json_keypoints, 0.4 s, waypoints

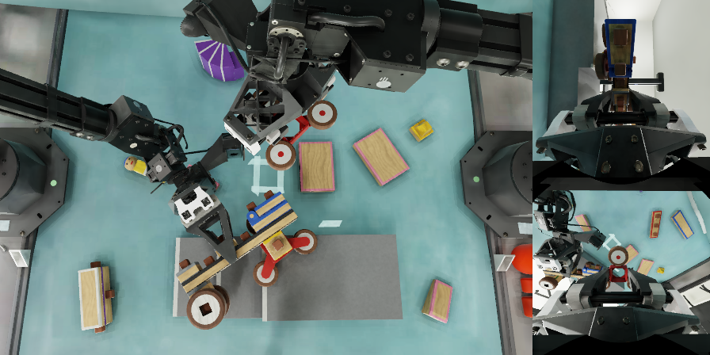R 42 -24 229, -1 -5 -100, 72 -70 3, 39. L -128 56 127, -82 -58 -2, -1 -2 100, 31. Camera -131 8 668, 21 -1 -98, 0 -100 1
{"right": {"points": [43.6, -17.5, 348.6, 20.7, -2.9, 228.0, 63.2, -44.4, 229.5]}, "left": {"points": [-30.3, 125.5, 129.6, -128.4, 55.5, 153.0, -128.0, 56.6, 102.0]}}

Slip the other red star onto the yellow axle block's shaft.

{"right": {"points": [-129.3, 23.9, 345.7, -134.7, 29.3, 225.5, -123.9, 12.4, 225.9]}, "left": {"points": [-32.0, 124.9, 129.8, -130.8, 56.3, 136.4, -130.5, 57.0, 116.3]}}
